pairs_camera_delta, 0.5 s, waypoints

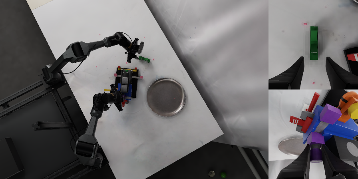R -70 45 1308, 46 -2 89, -33 -93 15, 19. L 26 -229 1433, 47 30 83, -33 93 -15, 39. Camera 1442, 0 -16 -99

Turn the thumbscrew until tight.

R: position x=-10 y=+1 z=-19 rotation rx=+0.2 ry=+0.0 rz=-0.1 grip=+11 | L: position x=+0 y=+0 z=+0 grip=+1
